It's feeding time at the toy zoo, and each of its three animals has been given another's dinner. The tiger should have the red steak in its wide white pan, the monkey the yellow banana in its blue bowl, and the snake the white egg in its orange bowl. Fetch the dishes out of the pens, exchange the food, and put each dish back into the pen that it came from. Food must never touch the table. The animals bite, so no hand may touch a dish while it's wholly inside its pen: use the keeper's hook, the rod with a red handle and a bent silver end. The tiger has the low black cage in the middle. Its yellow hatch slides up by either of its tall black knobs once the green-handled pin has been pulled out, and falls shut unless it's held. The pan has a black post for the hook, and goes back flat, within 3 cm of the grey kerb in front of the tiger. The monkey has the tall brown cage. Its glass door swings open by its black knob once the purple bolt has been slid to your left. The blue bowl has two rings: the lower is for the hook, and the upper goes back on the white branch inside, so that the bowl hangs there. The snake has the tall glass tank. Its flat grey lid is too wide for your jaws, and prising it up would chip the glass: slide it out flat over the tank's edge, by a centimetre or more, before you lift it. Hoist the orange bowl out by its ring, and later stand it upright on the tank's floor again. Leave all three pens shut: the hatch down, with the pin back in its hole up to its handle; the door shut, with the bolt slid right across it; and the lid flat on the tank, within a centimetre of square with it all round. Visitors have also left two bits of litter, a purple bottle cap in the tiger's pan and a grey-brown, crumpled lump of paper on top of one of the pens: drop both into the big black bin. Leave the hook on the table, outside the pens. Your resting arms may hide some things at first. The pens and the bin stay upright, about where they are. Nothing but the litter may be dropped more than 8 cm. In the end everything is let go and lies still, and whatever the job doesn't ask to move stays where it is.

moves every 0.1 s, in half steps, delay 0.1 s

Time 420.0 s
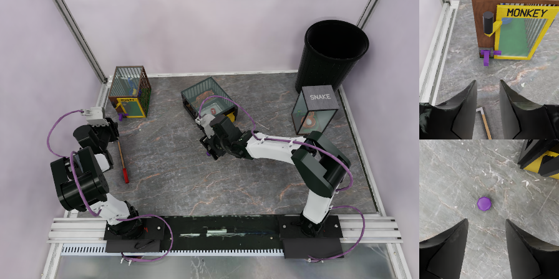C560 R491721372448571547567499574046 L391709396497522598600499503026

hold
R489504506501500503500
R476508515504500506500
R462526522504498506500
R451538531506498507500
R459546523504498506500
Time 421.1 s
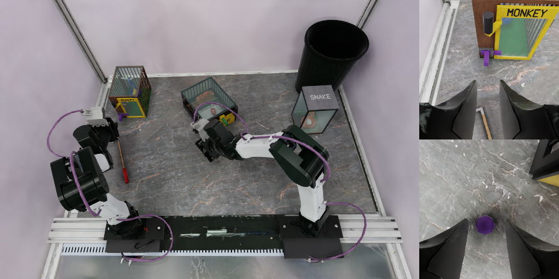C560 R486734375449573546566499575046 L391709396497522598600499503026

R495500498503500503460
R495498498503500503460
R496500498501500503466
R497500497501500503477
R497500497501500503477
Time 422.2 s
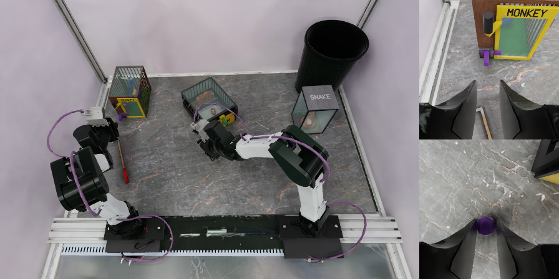C560 R487734374451575545566499575023 L391709396497522598600499503026

R490426508506500507490
R488442508507500508490
R494460504504500506490
R497470501
R497470501
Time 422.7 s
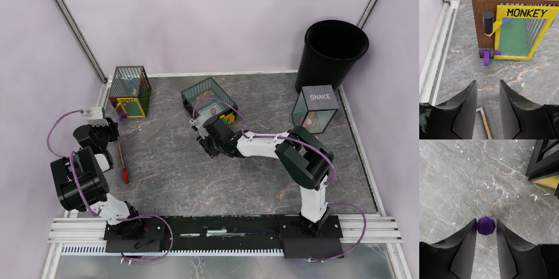C560 R486728375449573546566499575023 L391709396497522598600499503026

R497470501
R497470501
R497470501
R497476501
R497486501
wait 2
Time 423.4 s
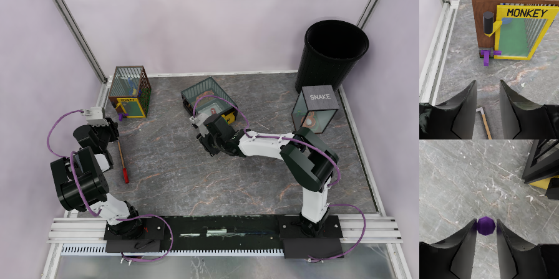C560 R485724375448571547566499575023 L391709396497522598600499503026

R500504500
R498504499
R498504499
R500504500
R500504500
R500504500
R500504500
R500504500
hold
hold
R500504500
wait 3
R505486494497502497490
R508470486494502493490
R513428480494504493490
R518388475494506493490
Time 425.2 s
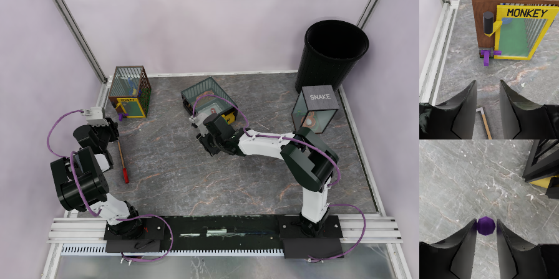C560 R486723374449573546566499575023 L391709396497522598600499503026

R517350472498508495490
R517332472501508498490
R536346488504512500490
R560376498503516497490
R590432510501522492490
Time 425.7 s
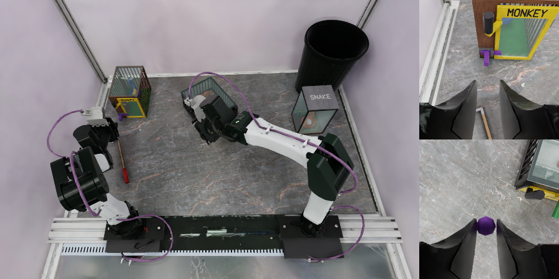C560 R485692373446569549567500574023 L391709396497522598600499503026

R607472520500526489490
R622498526501528487490
R596512517500522489490
R591508517502520490490
R585496521506518492490
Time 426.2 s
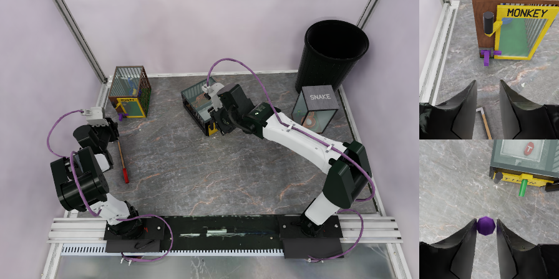C560 R499687377454569556576498565023 L391709396497522598600499503026

R598486531510520493490
R584486527509518495490
R585482525509518495490
R583484526509518495490
R594486531509522495490
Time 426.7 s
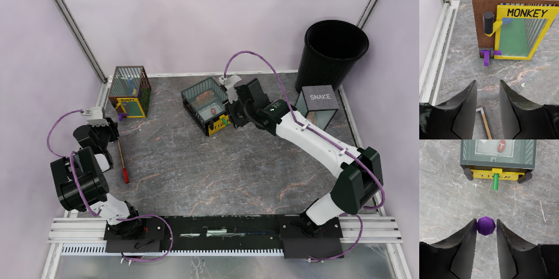C560 R512682383460565564583496556023 L391709396497522598600499503026

R579492524508518497490
R577488524508518497490
R576482525510516498490
R588476533511518500490
R608456546516524503490
